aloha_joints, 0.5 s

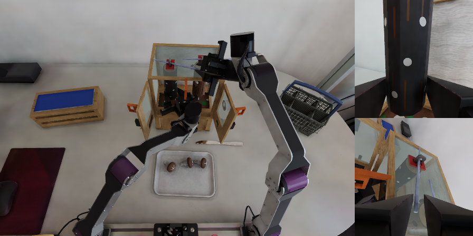R joints 18 112 126 -48 -22 -62, 488 -80 386, 63 57 -53, 74 -23 64, 18. L joints -43 139 101 37 -69 -3, 527 17 216, 89 45 0, 45 -89 1, 52. Camera 5 1 848, 52 -1 -85, -1 -100 1
[-0.753, 2.430, 1.755, 0.639, -1.206, -0.048, 0.60, 0.309, 1.948, 2.202, -0.838, -0.388, -1.074, 0.20]

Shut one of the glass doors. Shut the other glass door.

[-0.753, 2.444, 1.756, 0.654, -1.208, -0.049, 0.13, 0.287, 1.888, 2.185, -0.881, -0.406, -1.087, 0.22]
